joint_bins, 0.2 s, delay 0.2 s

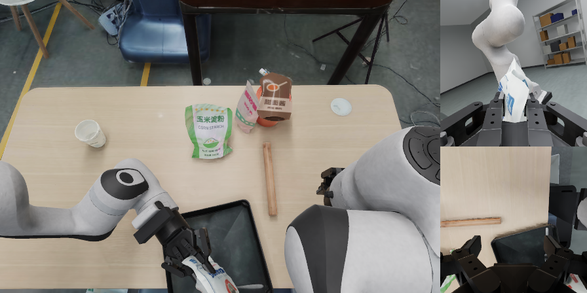R joints 1 -40 1 -153 0 113 44, 335 -245 320, 0 -1 -100, -100 -3 0, 85. L joints -124 -39 118 -146 -36 101 118, 206 -9 208, -73 -69 1, -66 69 -29, 21. Camera 230 -49 882, 39 4 -92, 7 -100 -1

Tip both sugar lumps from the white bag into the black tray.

128 128 128 128 128 128 128 255 127 117 138 128 116 133 121 62
